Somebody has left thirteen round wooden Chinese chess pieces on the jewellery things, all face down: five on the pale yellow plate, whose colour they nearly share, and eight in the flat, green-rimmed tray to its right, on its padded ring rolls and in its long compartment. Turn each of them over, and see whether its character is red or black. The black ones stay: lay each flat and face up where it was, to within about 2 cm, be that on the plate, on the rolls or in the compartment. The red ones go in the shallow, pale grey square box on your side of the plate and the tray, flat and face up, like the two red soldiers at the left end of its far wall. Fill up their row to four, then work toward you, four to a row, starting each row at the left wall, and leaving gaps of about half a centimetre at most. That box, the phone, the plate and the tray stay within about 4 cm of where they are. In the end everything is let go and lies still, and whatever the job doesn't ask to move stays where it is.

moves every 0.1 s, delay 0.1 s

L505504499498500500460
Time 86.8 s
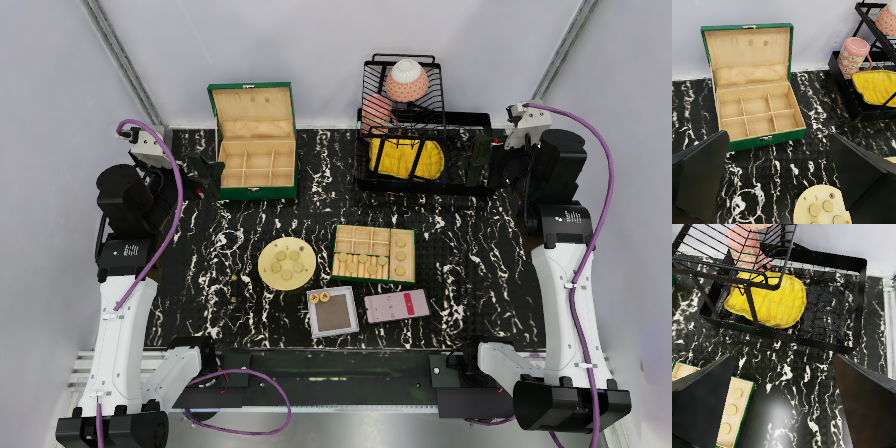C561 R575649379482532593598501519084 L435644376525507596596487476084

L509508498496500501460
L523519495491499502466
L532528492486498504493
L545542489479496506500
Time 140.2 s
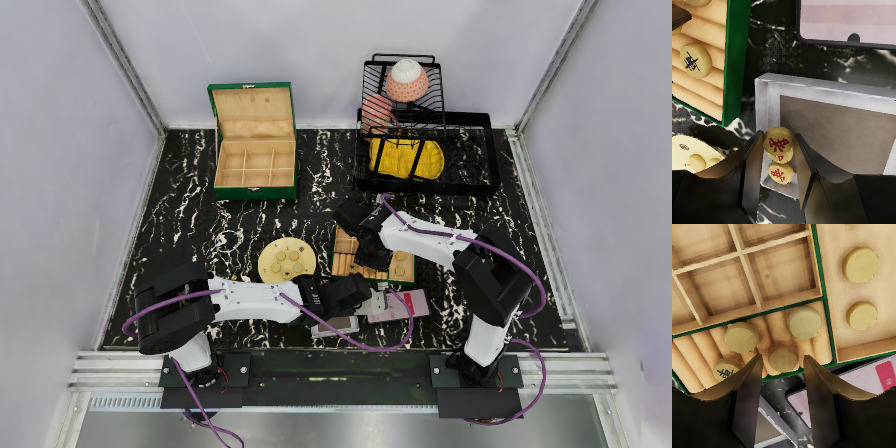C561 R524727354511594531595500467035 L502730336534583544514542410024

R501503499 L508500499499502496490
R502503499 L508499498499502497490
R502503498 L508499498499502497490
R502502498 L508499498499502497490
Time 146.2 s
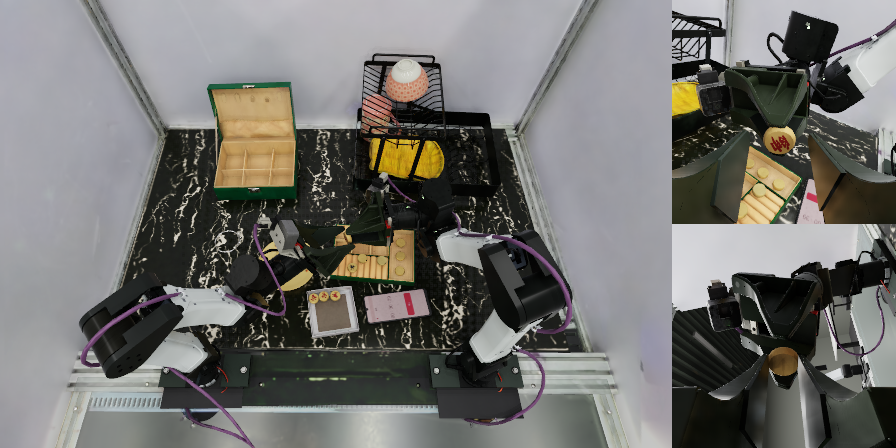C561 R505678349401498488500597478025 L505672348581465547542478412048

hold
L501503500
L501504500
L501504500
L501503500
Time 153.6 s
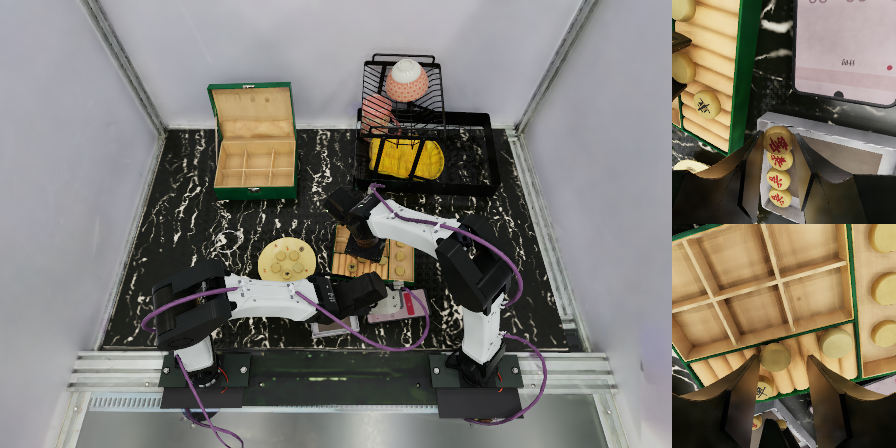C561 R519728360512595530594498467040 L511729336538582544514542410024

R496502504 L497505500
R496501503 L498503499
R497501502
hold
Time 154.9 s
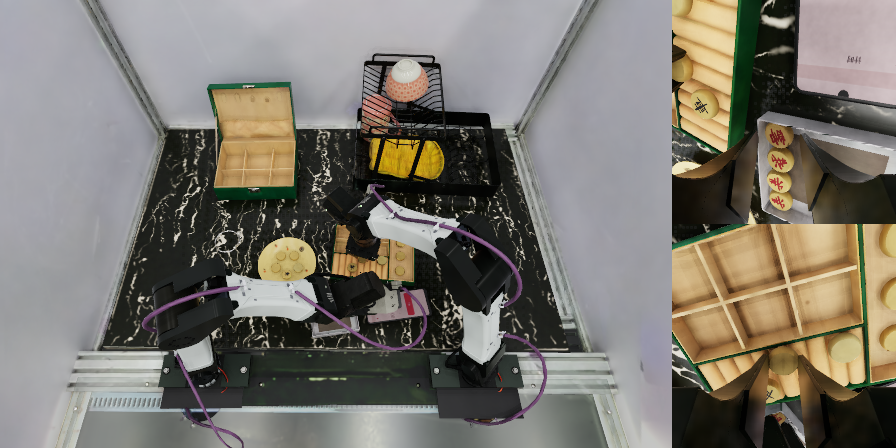C561 R518728361510594531594501467025 L510730337537582544514542410035

R501500500500500500492 L500501498
R501492500 L499501499
R501484500 L499501501
R501472499 L499501504
R500460500 L498501507
R498456501500499505490 L498500508
R496456503501498510490 L498500509
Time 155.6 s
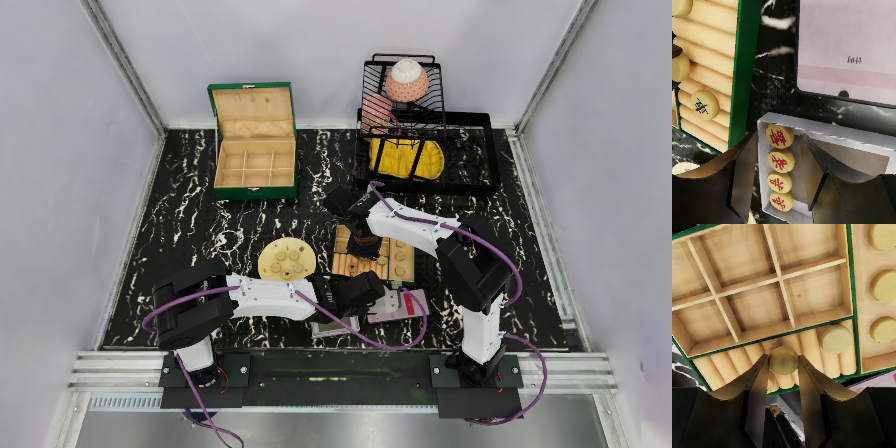C561 R518724360512595529594498467025 L510730337538582543513541410035

R496455498499494522490 L497501507
R495451497498491533490 L497501506
R493445494497488547490 L497501505
R487442492496484556490 L497501504
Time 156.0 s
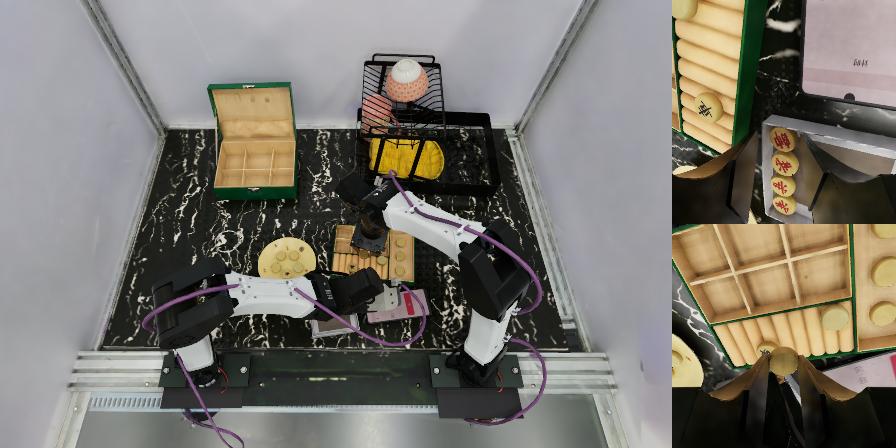C561 R520715359489596524593519469024 L511730338539582543514541410035

R480439491496480564490 L497493503
R474436490497478568490 L497485502
R472433487498476571490 L498473499
R473428484499475573490 L498461497
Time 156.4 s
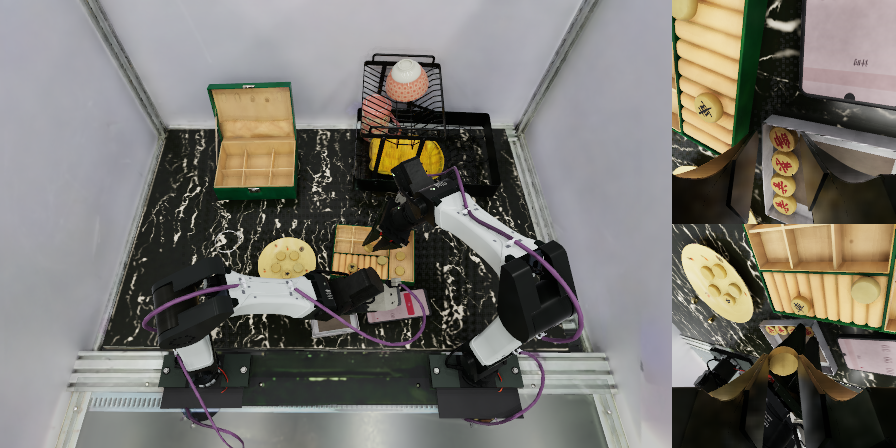C561 R519704357437577512571563470024 L510730338537583542513540409035

R475423484501476571490 L500454499501499495500
R480421484503478569490 L503452501501499488500
R480427484504481558490 L499450502501498475500
R481434482505483549490 L495449504499497464500
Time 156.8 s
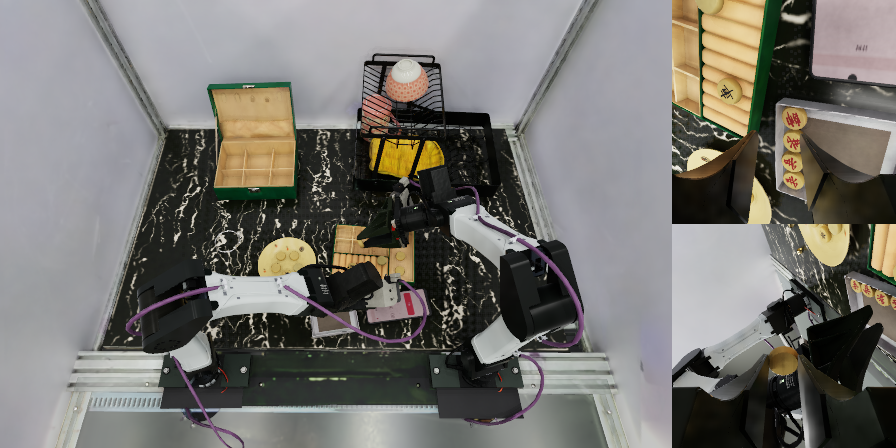C561 R512692354404529500528591470024 L509720337543580542515540409035

R480443483507486536490 L491443506498496451537
R478453481507488528490 L499431509499497440537
R480463478506489520490 L507421509500498432527
R483468478506491515490 L510414508500499428500
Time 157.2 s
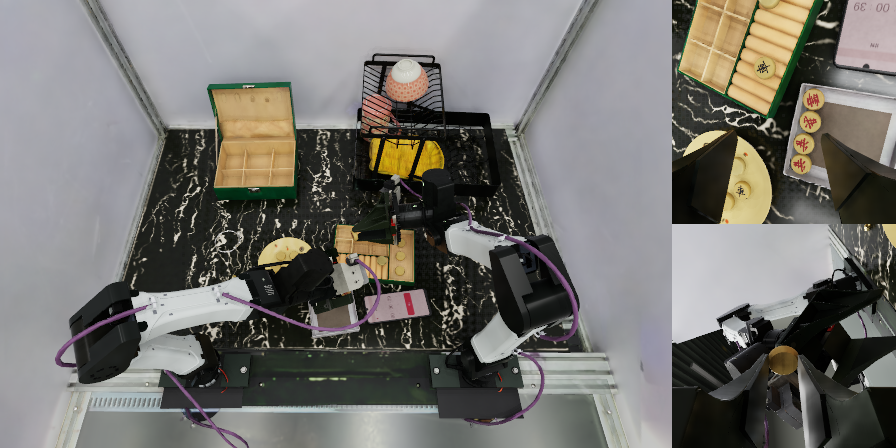C561 R508685353400507494508595471024 L499707340570555545537526411071

R491472484507493511490 L510411507500501427500
R498478493508496507490 L508407505501502426500
R500485496506498505490 L510409505503502431500
R500491497505498503490 L512410504504503436500
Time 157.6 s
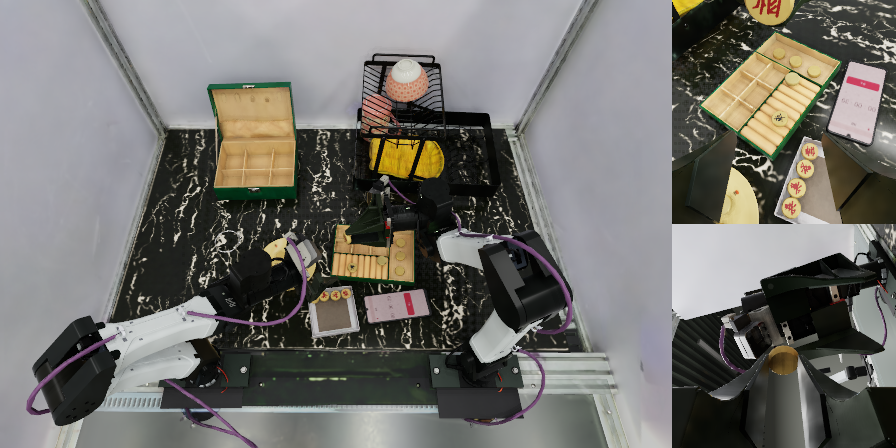C561 R505679349400499490502597474024 L497693344586508550550496414071

R500493497504498502490 L518421506505503449500
R500496497504499502490 L520432509506502460500
R499497498 L519444508507501471500
R499498499 L519452507507501479500
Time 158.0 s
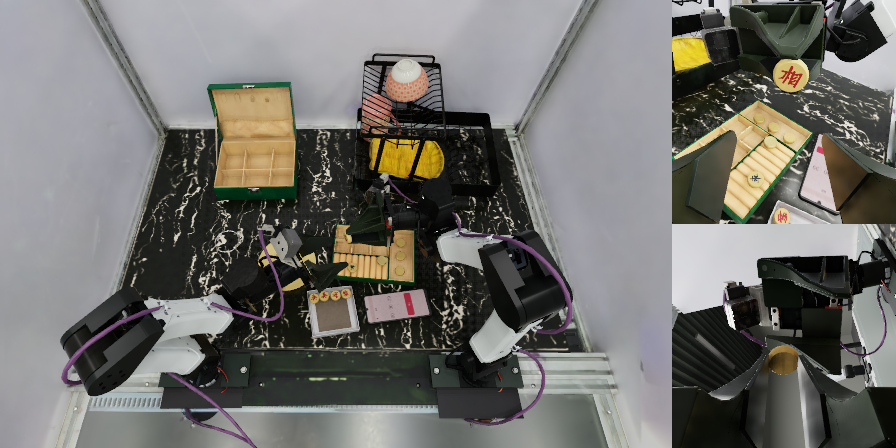C561 R505678349401497489500597477024 L502684347585480549545479413071

L514456505507500484500
L509462502506500487500
L505470501505500490500
L504475501503500492500
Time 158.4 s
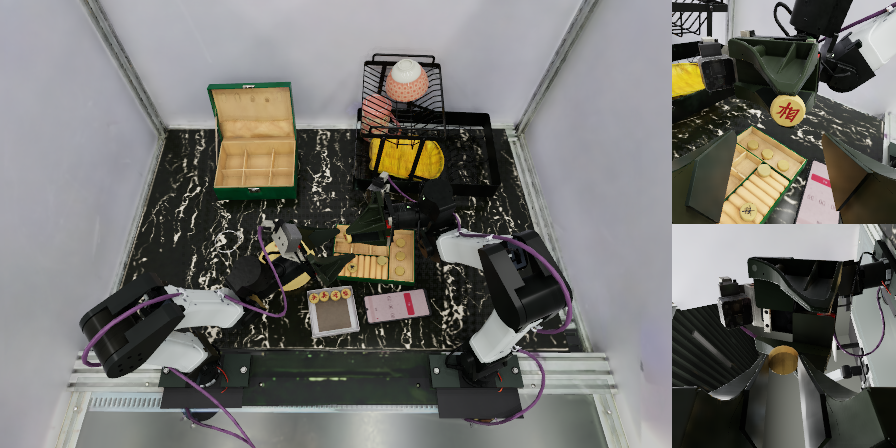C561 R505677349401497489500598479024 L504678348583472548543478412071

L504478501503500493500
L504479501502500494500
L504482500502500494476
L502488500501500496476
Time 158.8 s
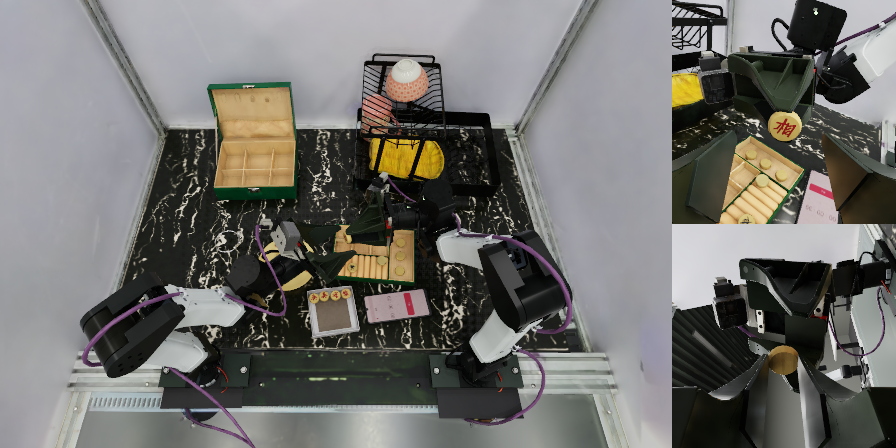C561 R505677349401497489500598478024 L505674348582467547542478412065

L501495499501500498483
L500499500
hold
hold
